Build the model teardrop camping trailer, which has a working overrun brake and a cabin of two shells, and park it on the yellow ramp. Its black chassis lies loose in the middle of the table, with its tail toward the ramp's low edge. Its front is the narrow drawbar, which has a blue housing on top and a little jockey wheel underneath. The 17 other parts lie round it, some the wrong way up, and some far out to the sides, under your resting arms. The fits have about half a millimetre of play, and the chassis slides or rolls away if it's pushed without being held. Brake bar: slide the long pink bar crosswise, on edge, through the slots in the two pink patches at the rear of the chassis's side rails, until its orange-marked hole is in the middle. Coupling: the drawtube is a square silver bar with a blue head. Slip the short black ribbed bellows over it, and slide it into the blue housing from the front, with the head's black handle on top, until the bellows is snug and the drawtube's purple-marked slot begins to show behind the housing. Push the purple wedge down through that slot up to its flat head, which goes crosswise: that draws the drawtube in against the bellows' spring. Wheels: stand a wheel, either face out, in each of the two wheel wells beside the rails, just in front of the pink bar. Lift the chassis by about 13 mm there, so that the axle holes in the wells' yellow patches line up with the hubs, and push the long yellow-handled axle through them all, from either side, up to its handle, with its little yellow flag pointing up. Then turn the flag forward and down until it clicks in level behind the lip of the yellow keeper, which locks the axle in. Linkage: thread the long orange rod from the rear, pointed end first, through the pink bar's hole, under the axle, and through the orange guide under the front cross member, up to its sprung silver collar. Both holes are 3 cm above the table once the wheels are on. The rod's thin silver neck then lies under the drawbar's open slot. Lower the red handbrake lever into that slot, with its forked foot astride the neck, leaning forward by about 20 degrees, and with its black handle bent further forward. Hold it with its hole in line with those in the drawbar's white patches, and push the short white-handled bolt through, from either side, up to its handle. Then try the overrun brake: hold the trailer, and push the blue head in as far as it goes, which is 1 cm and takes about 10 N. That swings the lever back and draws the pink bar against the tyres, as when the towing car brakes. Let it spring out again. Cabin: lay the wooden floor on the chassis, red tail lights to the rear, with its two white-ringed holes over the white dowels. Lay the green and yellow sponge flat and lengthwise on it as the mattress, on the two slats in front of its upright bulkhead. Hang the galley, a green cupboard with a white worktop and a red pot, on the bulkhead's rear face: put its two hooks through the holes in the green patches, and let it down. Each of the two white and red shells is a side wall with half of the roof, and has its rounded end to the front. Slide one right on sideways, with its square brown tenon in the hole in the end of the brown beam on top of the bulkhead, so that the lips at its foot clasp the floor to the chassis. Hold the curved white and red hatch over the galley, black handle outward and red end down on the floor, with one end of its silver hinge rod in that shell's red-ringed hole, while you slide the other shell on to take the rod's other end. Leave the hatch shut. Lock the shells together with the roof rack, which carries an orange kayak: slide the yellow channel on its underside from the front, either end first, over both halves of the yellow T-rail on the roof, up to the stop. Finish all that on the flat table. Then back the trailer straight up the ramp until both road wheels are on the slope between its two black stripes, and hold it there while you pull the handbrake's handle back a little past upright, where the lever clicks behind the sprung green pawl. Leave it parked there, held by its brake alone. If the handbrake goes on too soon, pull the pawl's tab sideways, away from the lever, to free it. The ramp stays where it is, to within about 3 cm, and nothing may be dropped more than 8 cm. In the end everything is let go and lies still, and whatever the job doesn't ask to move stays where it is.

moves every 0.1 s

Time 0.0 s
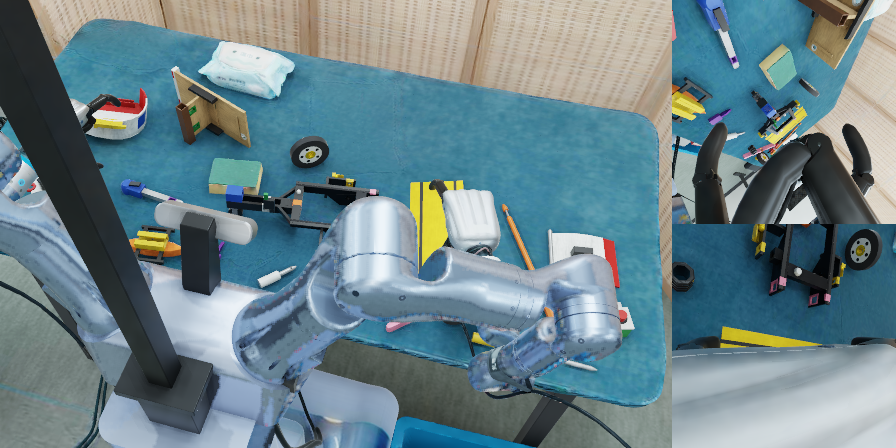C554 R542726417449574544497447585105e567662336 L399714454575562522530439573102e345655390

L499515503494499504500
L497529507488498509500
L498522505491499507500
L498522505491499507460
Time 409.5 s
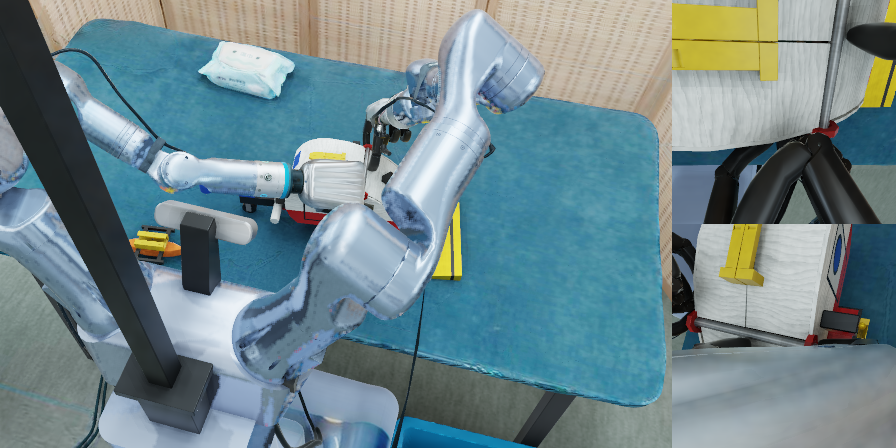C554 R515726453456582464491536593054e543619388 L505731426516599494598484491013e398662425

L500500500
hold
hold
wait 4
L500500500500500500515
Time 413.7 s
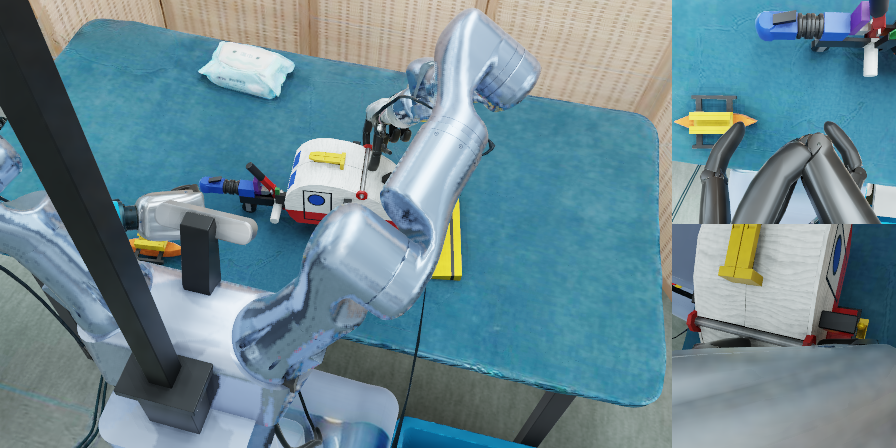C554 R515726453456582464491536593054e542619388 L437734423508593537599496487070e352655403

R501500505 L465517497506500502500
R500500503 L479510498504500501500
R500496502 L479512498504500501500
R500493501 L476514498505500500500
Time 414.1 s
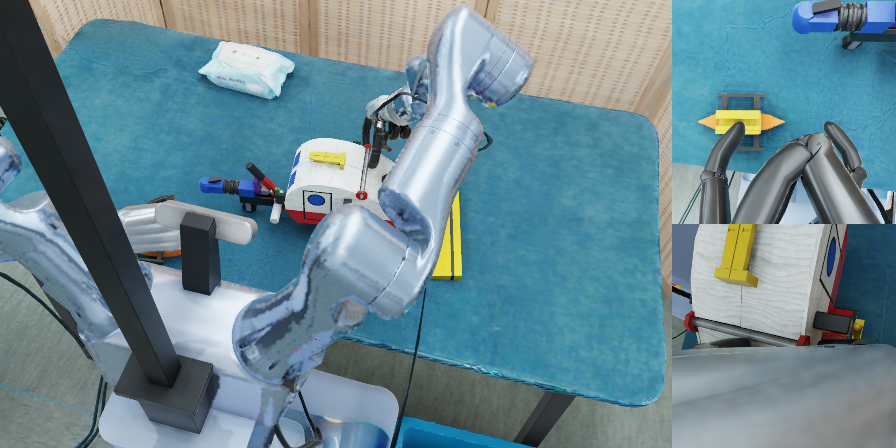C554 R515725454456582463491536593054e540618389 L427740423507590543599499487070e350657399

R501491502 L473517497504500501500
R501494501 L481511498503500501500
R500493500 L485510499503500501500
R500493500 L488510498
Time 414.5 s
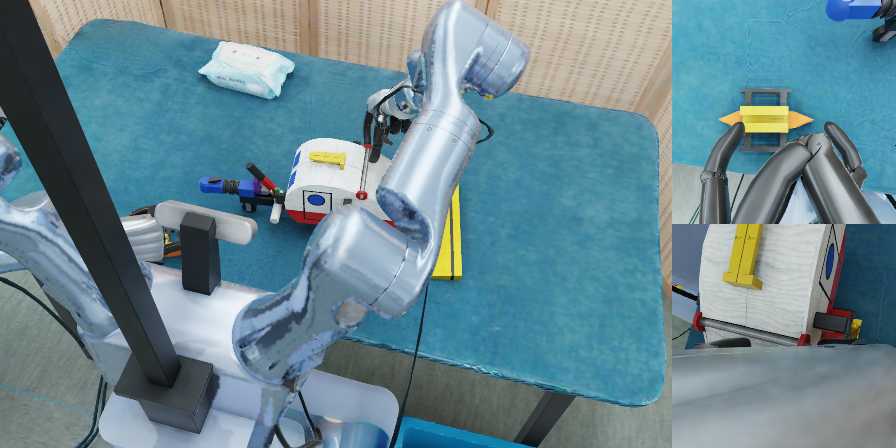C554 R515722455456582464491536593054e538615389 L419744422506588547599500487070e350661396

R500492500 L489509498502500500500
R500494499 L492507498
R500495499 L493506498
R500496499 L494506499501500501500
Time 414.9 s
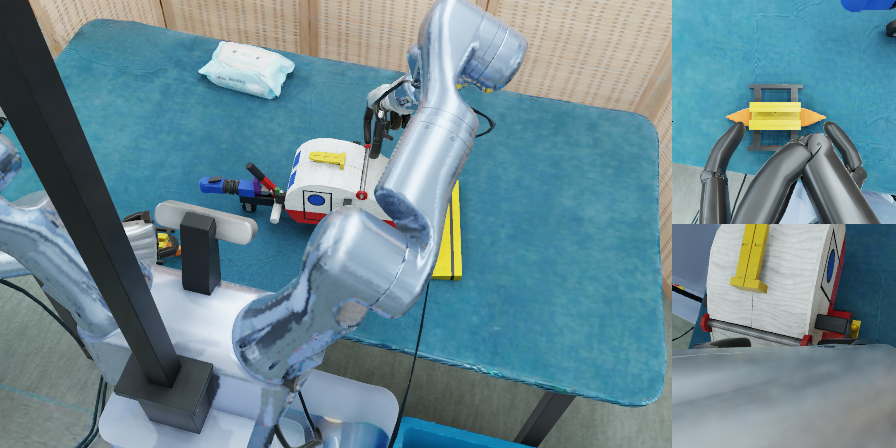C554 R515720455456582464491536593054e537613389 L416747422506587548599500487070e350663394

R500496500 L494506499
R500496500 L494505499
R500496500 L494505499501500500500
R500498499 L496503499
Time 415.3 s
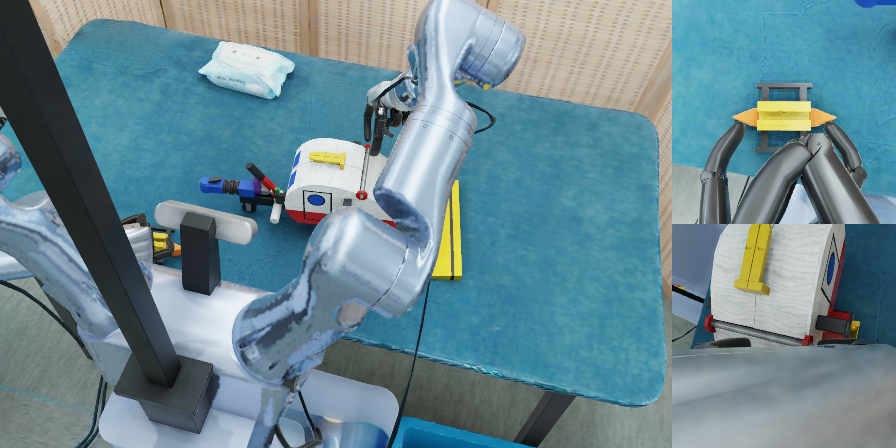C554 R515719455456582464491536593054e536612389 L414749422505587550599501487070e350665393

L499502498
hold
hold
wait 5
L500508504
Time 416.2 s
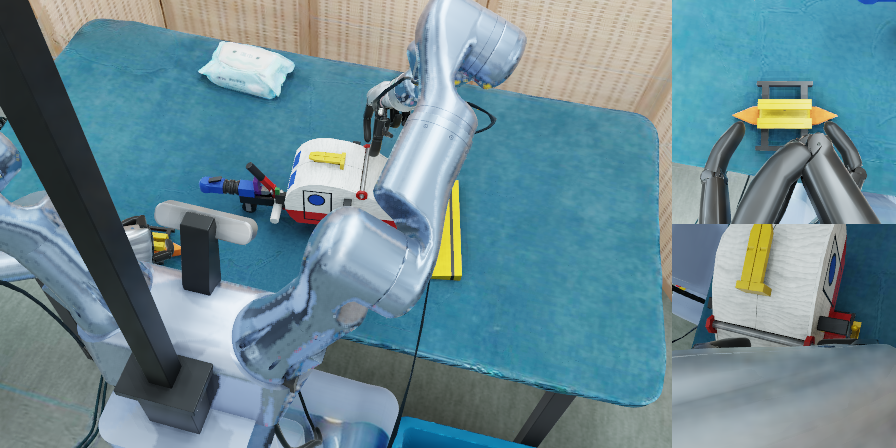C554 R515719455456582464491536593054e536612389 L414750422505587550599501487071e351666392

L501516508
L502514509
L502509508
L501507507
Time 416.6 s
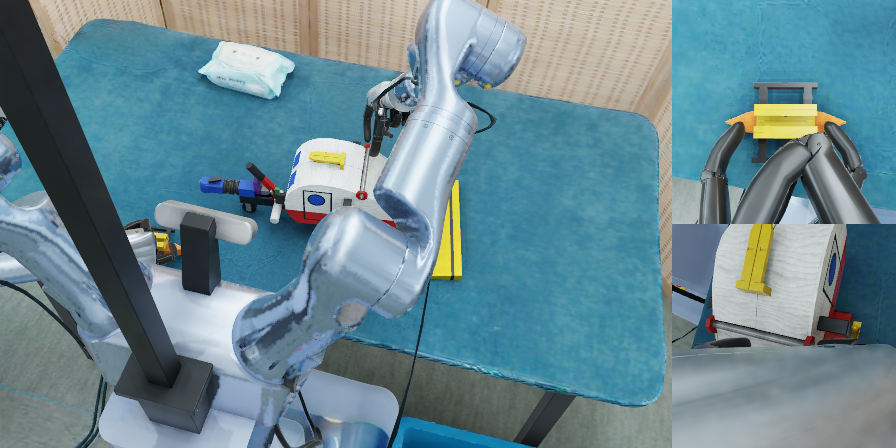C554 R515719455456582464491536593054e536612389 L414755424505587549599502487071e353670392

L501506507
L501504505501500499487
L501501503501500499487
L501500501500500500460
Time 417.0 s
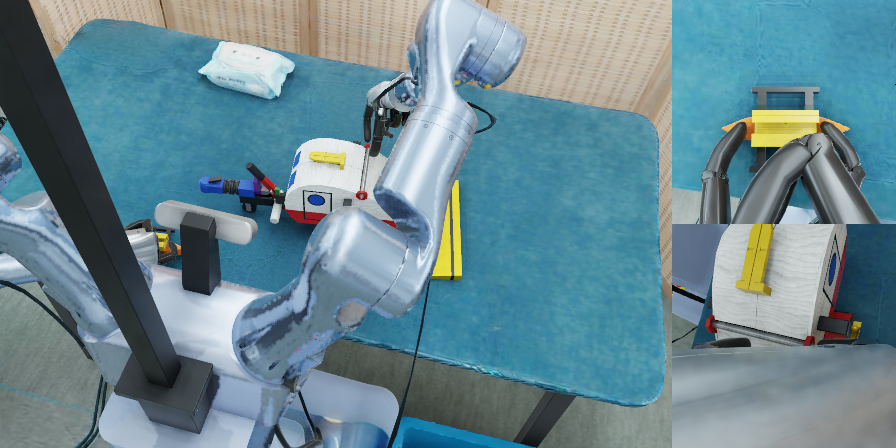C554 R515719455456582464491536593054e536612389 L414757425506586550599501487059e355672392

L501500501500500500460
L500500502500500500460
L500499502500500500460
L500499501500500500460
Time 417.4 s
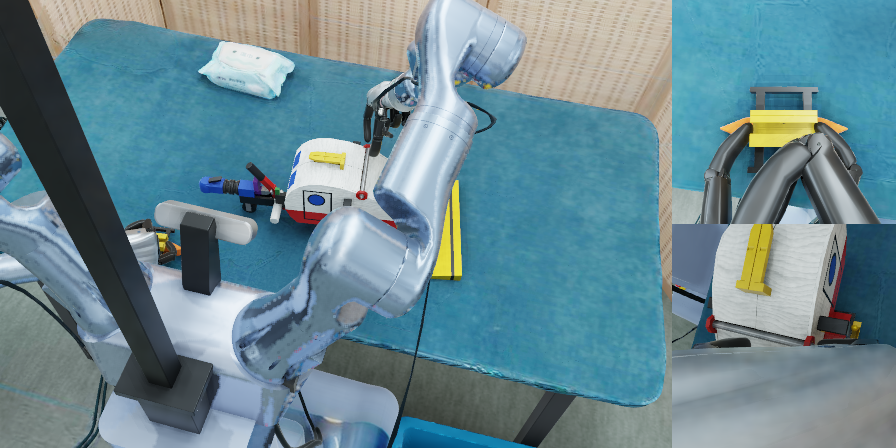C554 R515719455456582464491536593054e536612389 L415757425506587550599501487054e355672392

L500494501
L500488501
L500477501
L500468501
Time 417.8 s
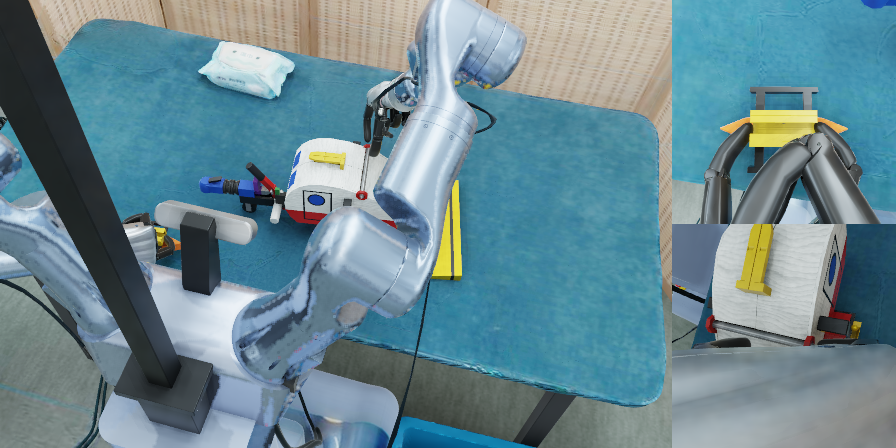C554 R515719455456582464491536593054e536612389 L415750425506586550599501487054e352667394

L499478502
L499493501
hold
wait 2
R493491496499505503500
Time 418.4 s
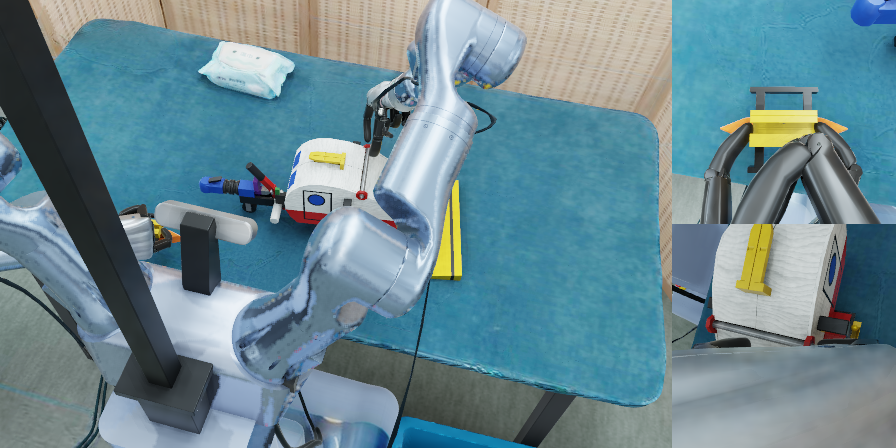C554 R515718454455581464492537593054e536611388 L414747426506587550599501487054e350663395

R486483491497510506500
R479481488496512508491
R478484486495514509491
R477487485494515509500
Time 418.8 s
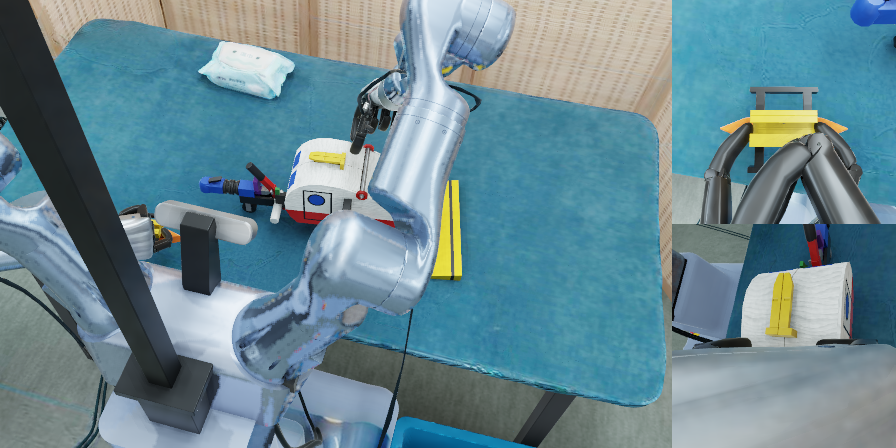C554 R507712449439573469504542590052e531603386 L414746426506587550599501487054e350663395

R477489486494515509500
R476491487494514510500
R477492487494514510500
R477494487494515509500 L503496505494495496490
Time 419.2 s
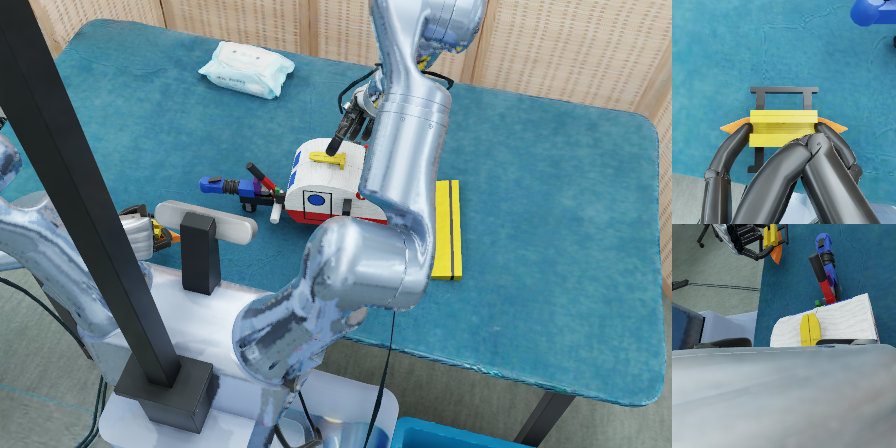C554 R498708443424561478517552584052e523598385 L415746426506587548599500488054e350662395

R477495487494515509500 L506491510489491493490
R478496488495515510500 L508489514488489492490
R478496490495515510500e497496497 L508490514487489491490
R478497491494515510500e491496499 L507490513487489491490
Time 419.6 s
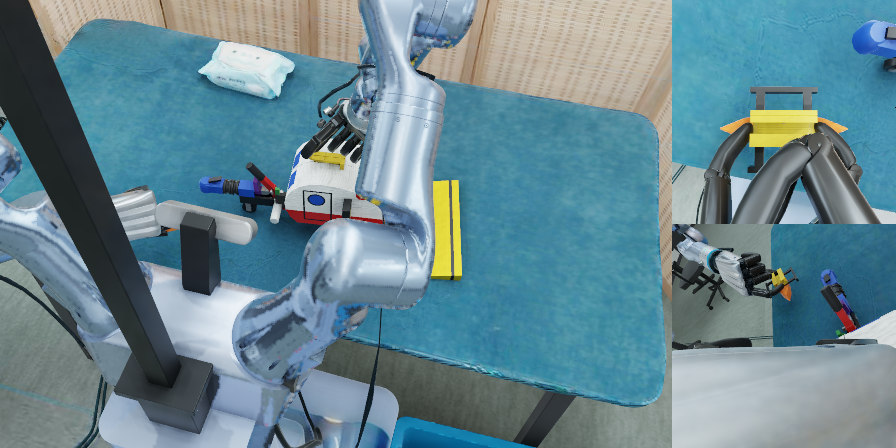C554 R489707439412548492526561574052e521596384 L417742430511594532599486505054e350659397

R478499490494512508500 L507489514487490491490
R477499492494516511500 L507490513487490491490
R477499493494515510500 L507490513487489492490
R479501493494514510500 L507491512487489492490
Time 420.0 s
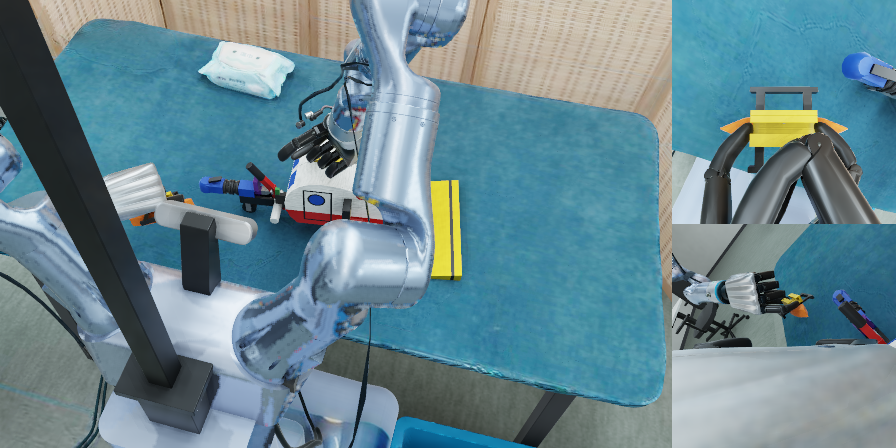C554 R480706436406534508531572562052e519595384 L420738435520597516594477524054e350656400

R479501495494515510500 L507491512487489491490
R479502495494514509500 L507492512487489491490
R480503496494514509500 L507492512487490491490
R480504497494514510500e506511507 L507491512487490491490
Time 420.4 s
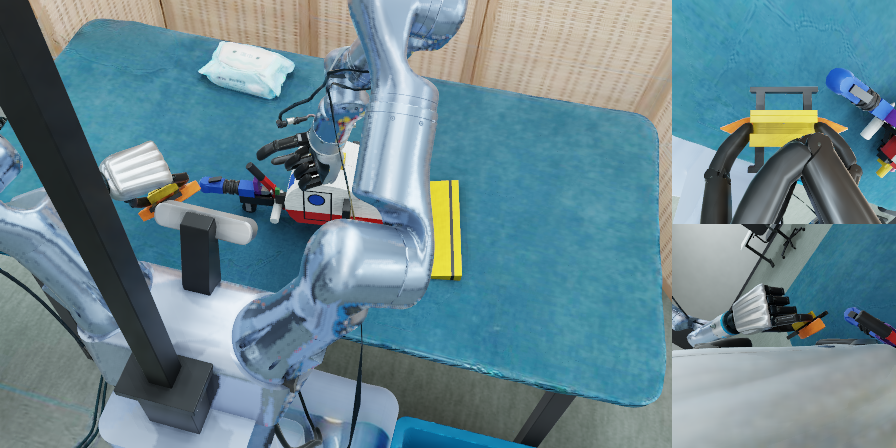C554 R471707435406522527533581548052e519598386 L423735440532595501585471543054e350653401

R481505498495513509500e507513508 L507491511487489492490
R481505500494514509500 L508492511486489492490
R481505500494513509500 L508493510486490491490
R481506503494515510500 L507492511487490491490
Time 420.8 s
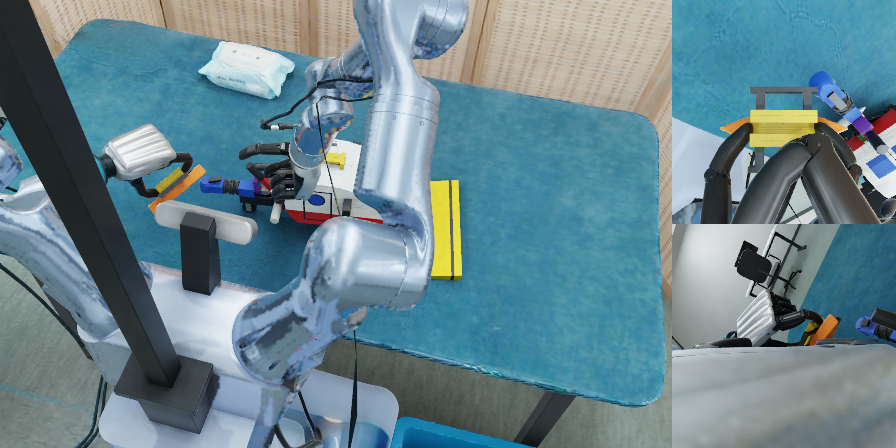C554 R464709435412513545530589534052e520603389 L426732444545589488574471561054e350649403

R481507503495514510500 L507492510487489491490
R481507504495514510500 L507492510487489491490
R482508505494514509500 L508493509486490491490
R482509507494514510500 L508493509486490492490
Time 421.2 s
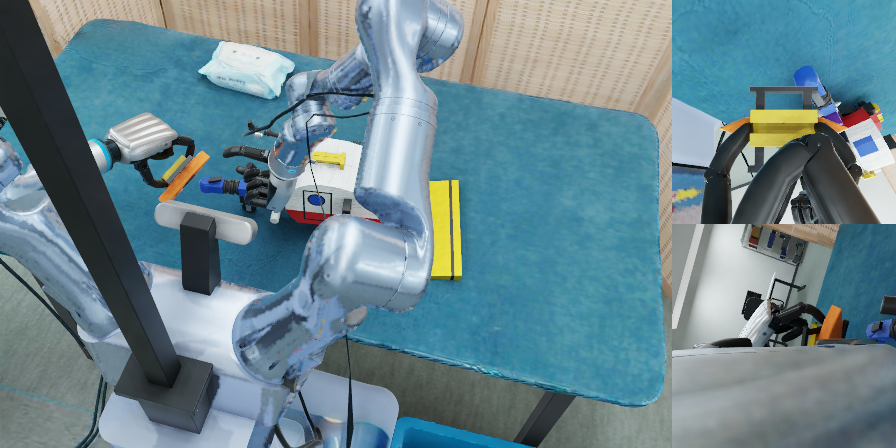C554 R457711437422505562523595521052e520610393 L428729448558579479559476577054e351646405

R482510507494515510500 L508492508487490492490
R483512507494514509500 L509492508487489491490
R482512507494514510500 L508493508487489491490
R484513508495514509500e501531508 L508493507487490491490
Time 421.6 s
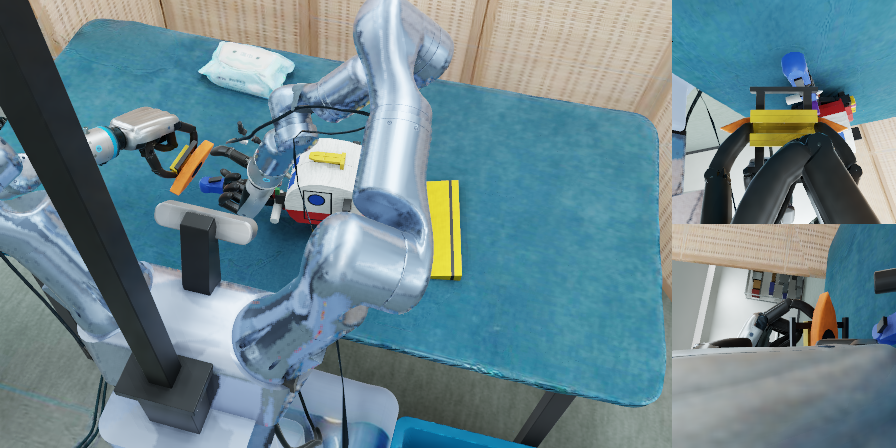C554 R451715439435501576513599509052e520618397 L431727450570568476545484588054e352643407

R486513507496511508500 L507494506489492493490
R489512506496509506500 L506495505492494495490
R492511504497507504500 L506496504493495496490
R494509503498505503500 L505497503494496496490
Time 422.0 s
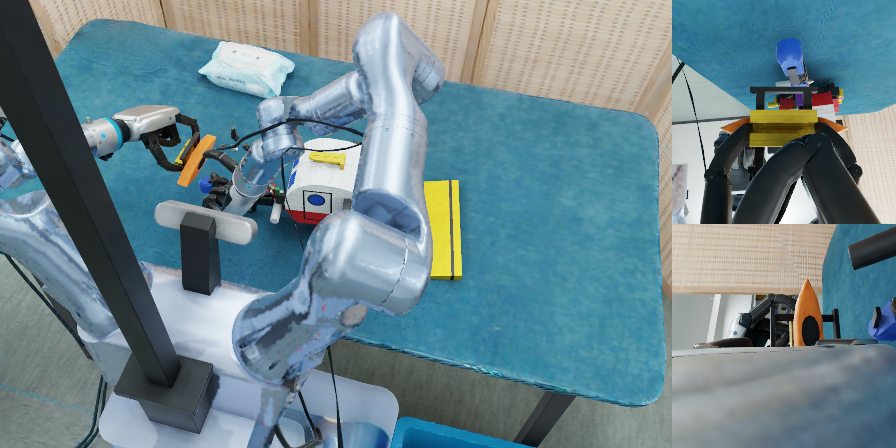C554 R446720442446500584505600503051e519628399 L433725453578558475535494594054e354641409

R496508502499503502500 L504497502496497497490
R497507502499503502500 L502498502497497498490
R497506502499503502500 L503497502497497497490
R497506502499503502500 L503497503497497497490
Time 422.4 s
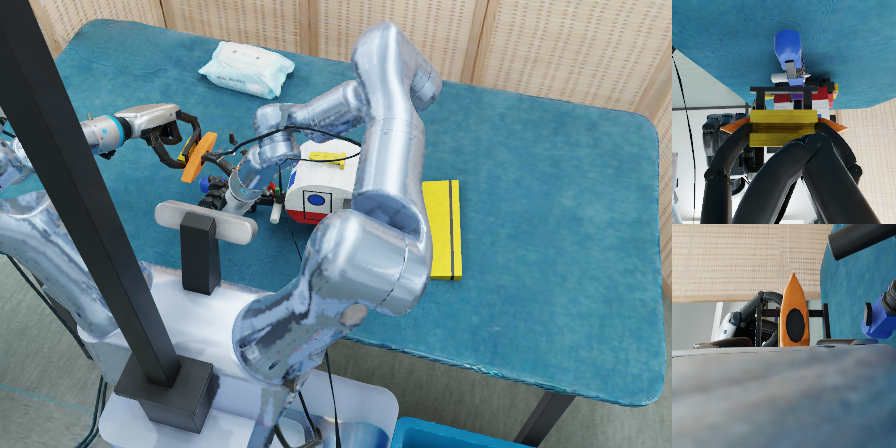C554 R444723442450500586502600501051e519632399 L434724453581553476530497595054e354640410

R497506502499503502500 L503497502497498498490
R498505502499503502500 L503498501
R499502501 L502499501
hold
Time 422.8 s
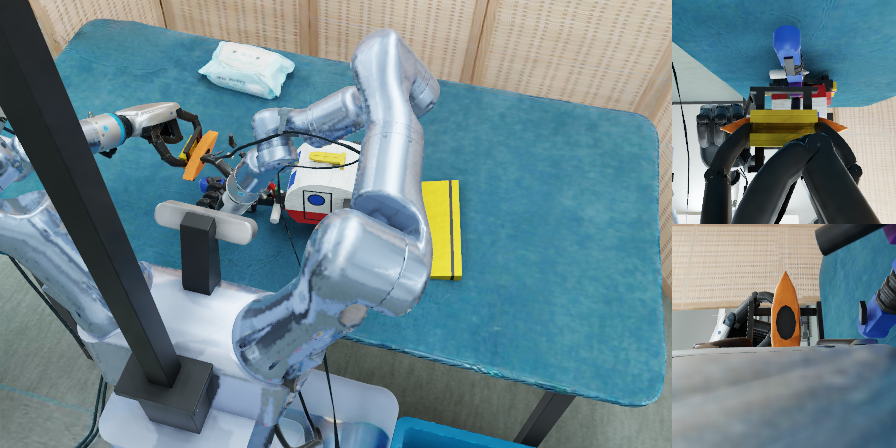C554 R444724443452500588500600500051e518635399 L435724454582552476529499596054e354639410

hold
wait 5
R497501506
R494501511501499500500
R493500511
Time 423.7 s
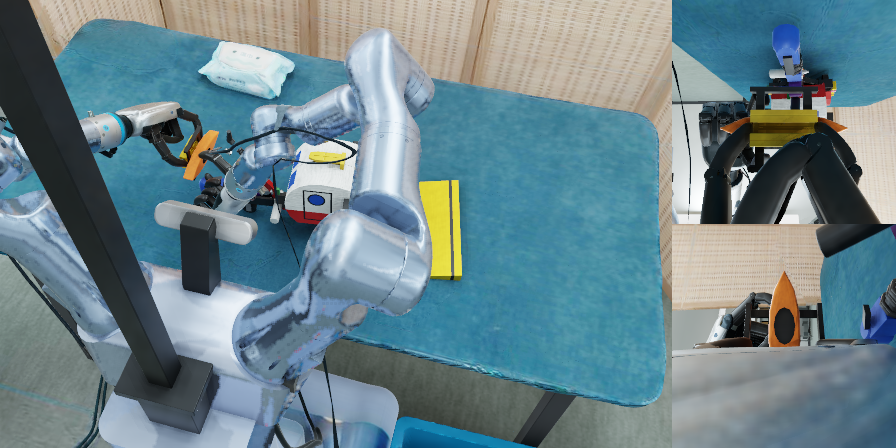C554 R442724446452499588500600501051e517635400 L435724454582552476529499596054e354639410

R494500508
R495500507
R497500505
R497500504
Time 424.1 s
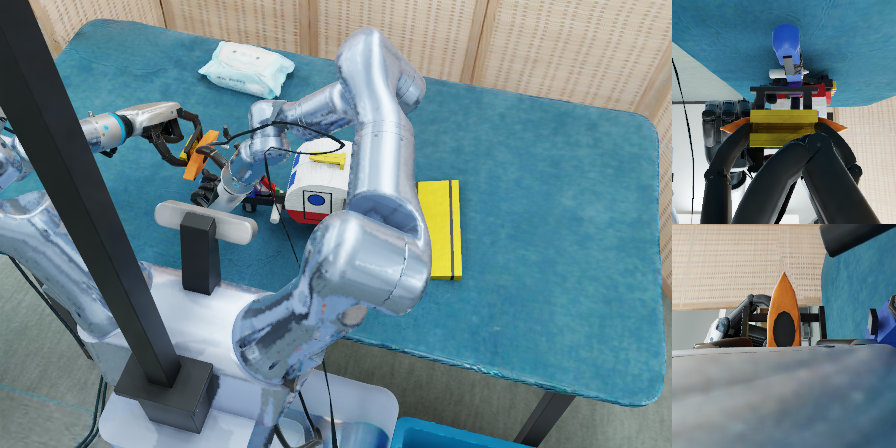C554 R441724448452499588500600501051e514634400 L435724454582552476529499596054e354639410

R497500505
R497500505
R497500504501500500486
R497500503501500500486
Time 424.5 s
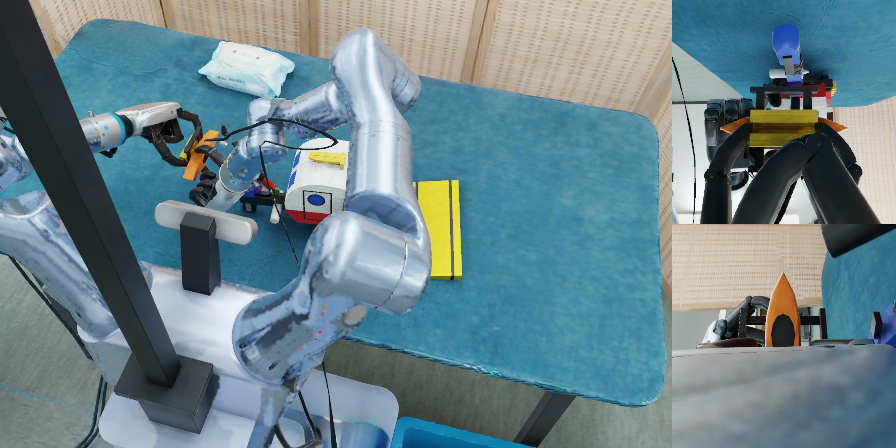C554 R440725450452499588500600501038e513634400 L435724454582552476529499596054e354639410

R498499502501500500462
R499499502500500500467
R499499501500499500478
R499499500500500500478
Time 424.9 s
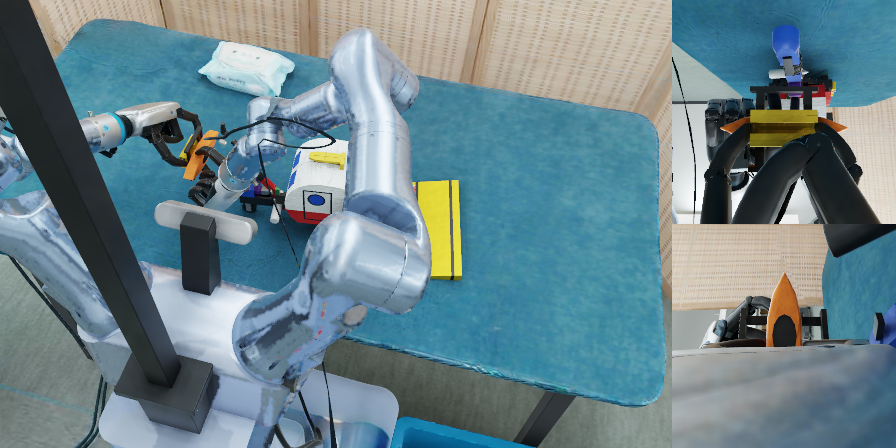C554 R439725450452499588500600502027e512635400 L435724454582552476529499596054e354639410

R499499500500500500478
hold
hold
hold
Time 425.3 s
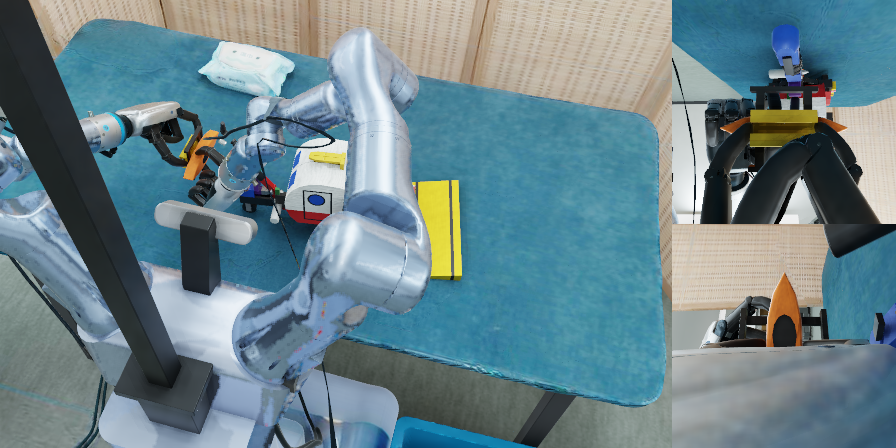C554 R439725450452499588500600501027e512634400 L435724454582552476529499596054e354639410

hold
L500500499499500500519
L500500499499500500519
L500500499500500500516
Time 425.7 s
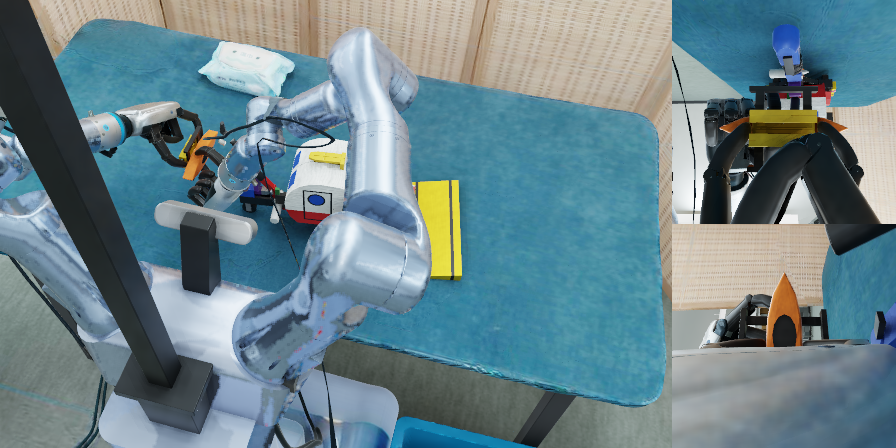C554 R439724450452499588500600501027e512634400 L435723454582552476529499596059e354639410

L500500499500500500505
hold
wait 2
L496497501
L492493502
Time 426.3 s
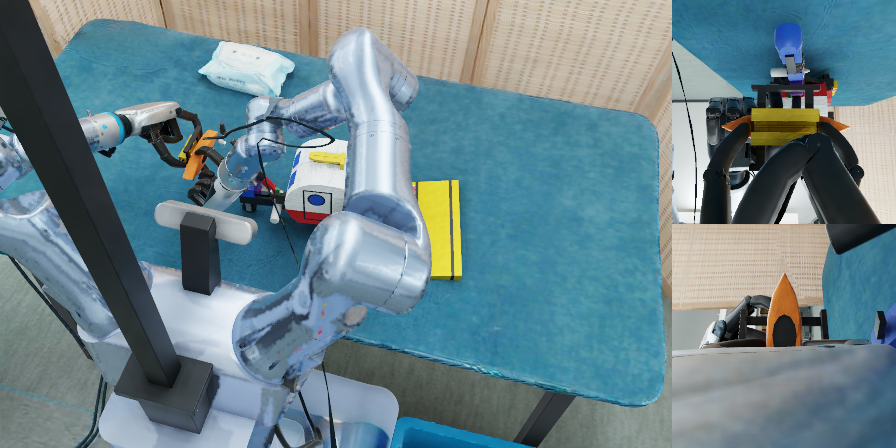C554 R439724450452499587500600501027e512634400 L434723453582551475529500596060e354638410

L485486506
L479482508
L485488507
L494496504
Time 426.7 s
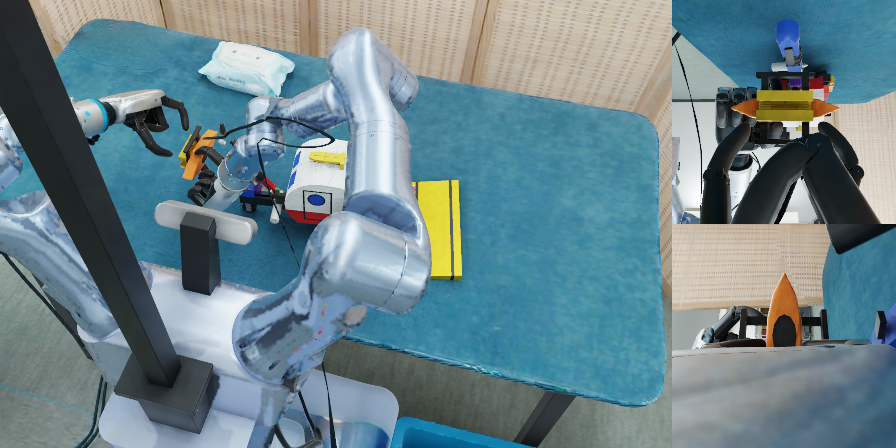C554 R439724450452499587500600501027e512634400 L429718455582551475529500596060e351631407

L499499502
L498499502
L498499502
L498500503
L498500503
L498500502
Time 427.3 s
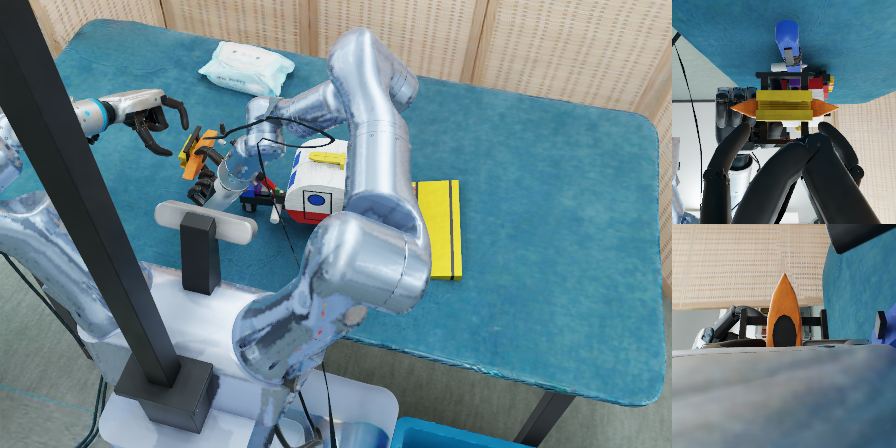C554 R439724450452499587500600502027e512634400 L429718455582552475529500596060e351631407

hold
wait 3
R505489501502498498490
R509478503504495495490
R514473505506493491490
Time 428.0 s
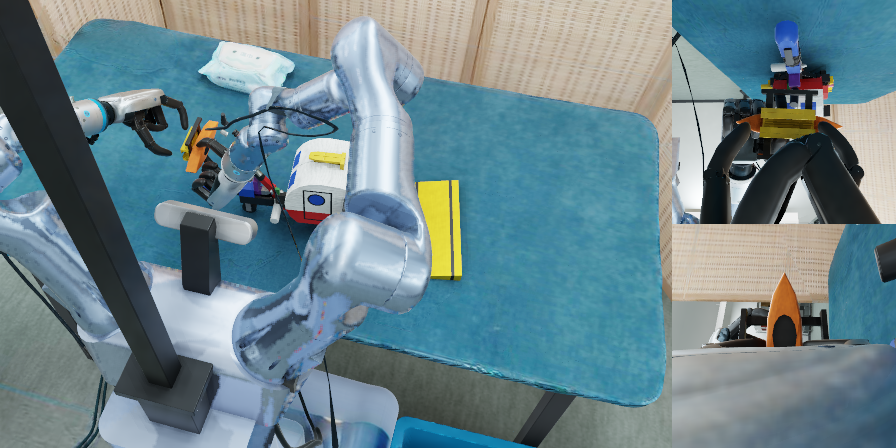C554 R441718451447497585505600506027e514629399 L429718455582552476529499596060e351631406

R518474505506492489490
R521478506507490487490
R523480507508490486490
R524484507508490486490
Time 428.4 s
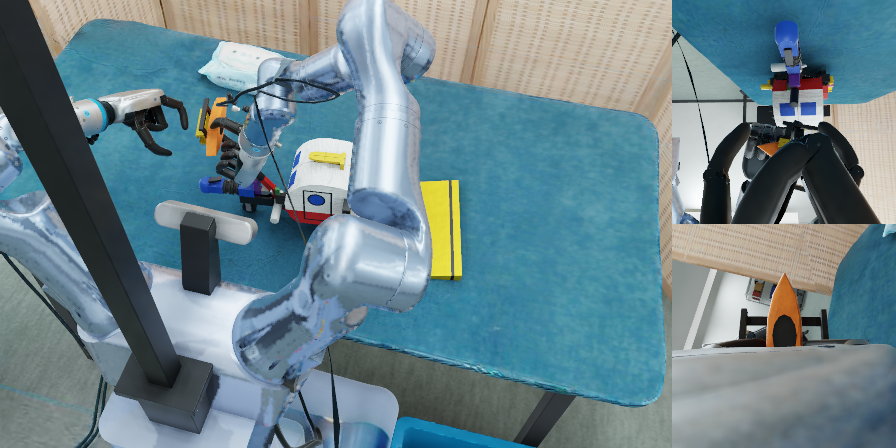C554 R449709454434499576521596519027e515618397 L429718455582552476529499596060e351631406

R523485507508489486490
R522488507508489486490
R521489507508489487490
R520491505508489486490
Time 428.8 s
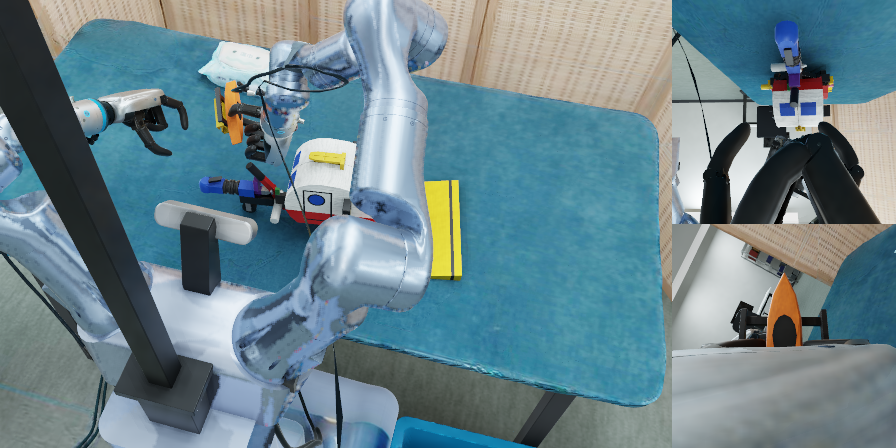C554 R458704457423505564535587535027e517611395 L429718455582552476529499596060e351631406

R521491505508489486490
R519492504509489486490
R519493504509489486490
R516494502508488485490
